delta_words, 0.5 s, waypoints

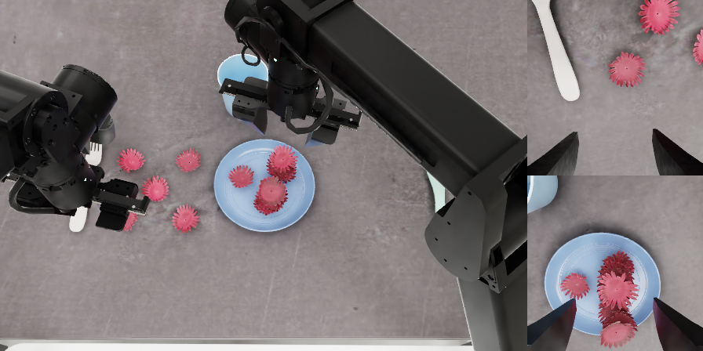R 45 617 342, 0 100 -1, 95 0 -30, 57. L -204 637 234, 0 100 -1, 97 0 -25, 54. Camera 730, 2 91 42, 100 -2 0

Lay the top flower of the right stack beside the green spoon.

R left 2 down 21 near 11 tipaway 0 close 1 L up 1 tipaway 0 open 1
